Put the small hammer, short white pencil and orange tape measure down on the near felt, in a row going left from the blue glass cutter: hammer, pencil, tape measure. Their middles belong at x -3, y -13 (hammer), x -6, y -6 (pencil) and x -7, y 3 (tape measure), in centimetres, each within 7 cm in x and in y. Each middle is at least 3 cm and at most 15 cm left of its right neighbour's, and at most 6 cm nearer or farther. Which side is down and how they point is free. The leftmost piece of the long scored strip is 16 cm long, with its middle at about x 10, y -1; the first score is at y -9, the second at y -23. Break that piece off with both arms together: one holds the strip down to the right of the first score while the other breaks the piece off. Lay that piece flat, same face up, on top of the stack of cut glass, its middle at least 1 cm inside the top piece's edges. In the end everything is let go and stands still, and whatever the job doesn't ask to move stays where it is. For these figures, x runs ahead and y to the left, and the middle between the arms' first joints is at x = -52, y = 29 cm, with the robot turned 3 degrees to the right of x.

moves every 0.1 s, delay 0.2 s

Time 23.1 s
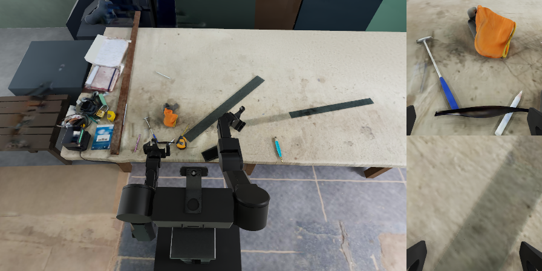C560 R559816458544582537570494429082e546767369 L438798414501537593600501498099e426795294

R491510481499505503500
R490510481499504503500e499511490
R489510482499504502500e500511490
R490509483499502501500
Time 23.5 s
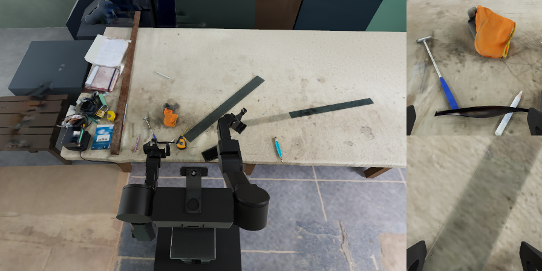C560 R561816454547582533564495423082e545769367 L438798414501537593600501498099e426795294

R492509482499503502500
R493510481499503502500
R493510481499504502500
R493510481499504502500
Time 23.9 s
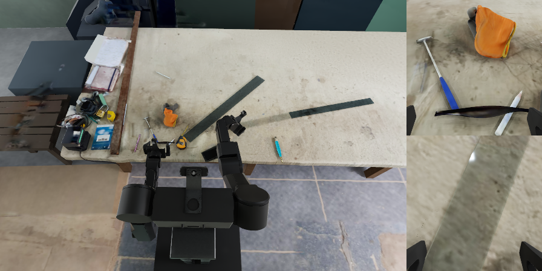C560 R560816450548582531560495420082e546771365 L438798414501537593600501498099e426795294

R492510481498504501500e501509491
R490510481498504502500e502508491
R492509487
R494510490
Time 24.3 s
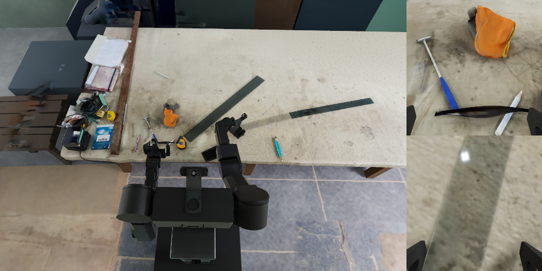C560 R560816446550582528555495417083e546773363 L438798414501537593600501498099e426795294

R493501495
R492492499
R500486504501494501500
R509479510504488500500
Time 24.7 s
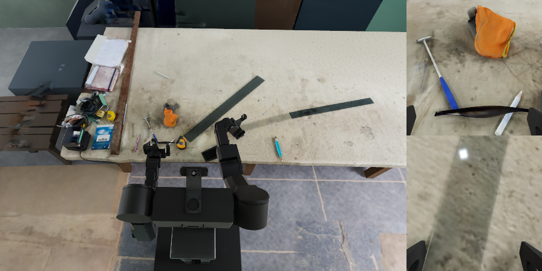C560 R559816444549583526554494416083e548773362 L438798414501537593600501498099e426795294

R521479513507484499496
R524482514508482500496
R520486514507481501500
R520486514507481500500
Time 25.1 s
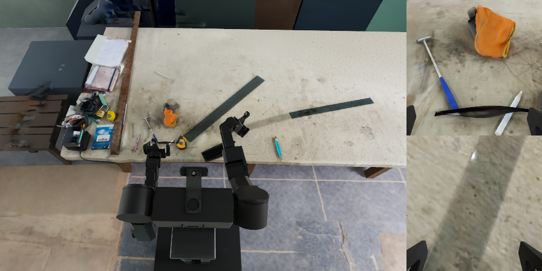C560 R565813447545583534568494427080e556775359 L438798414501537593600501498099e426795294

R519487514507481500500
R520488513507482500500
R521490512507482500500
R521491512506482500500
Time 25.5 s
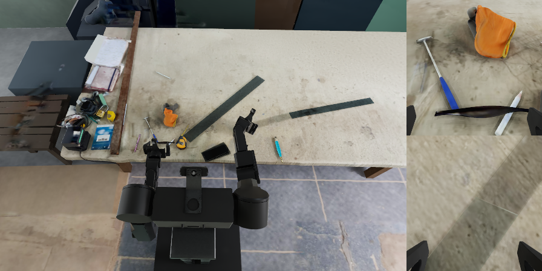C560 R575811452533581549585497448079e570776354 L438798414501537593600501498099e426795294

R524491511506483501494
R525493512506483501494
R527497511504483500500
R528499511503484500500
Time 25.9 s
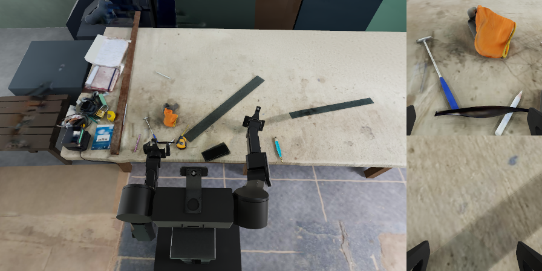C560 R583810457517577562597500474075e582773351 L438798414501537593600501498099e426795294

R528496514504484500500
R526493517505483500500
R515496511502491500500
R512505507500494500500
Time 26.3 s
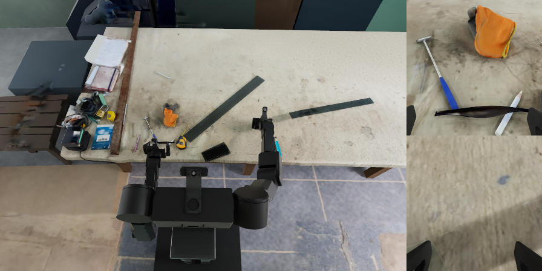C560 R594812460499573568600501500073e593766350 L438798414501537593600501498099e426795294

R500508509502490500500
R507507509501492500500
R508500507501497500500
R505498504
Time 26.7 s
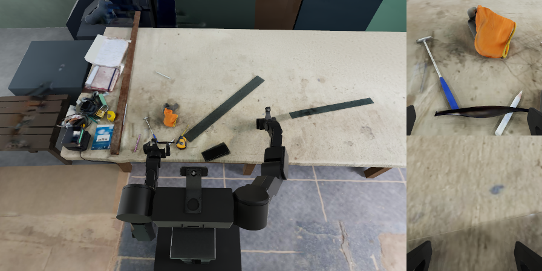C560 R598815463490571569599501514073e596758355 L438798414501537593600501498099e426795294

R495497504
R492496504
R492496504
R492499503
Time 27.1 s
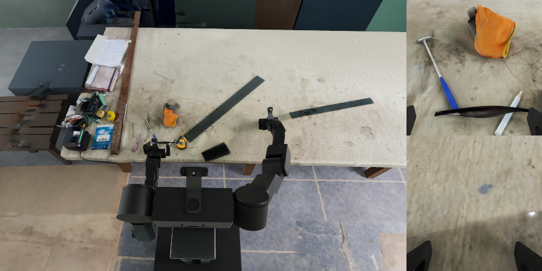C560 R602815463489572569599501514073e597755358 L438798414501537593600501498099e426795294

R492502500
R493502499
R492501499
R491503498
R491506497
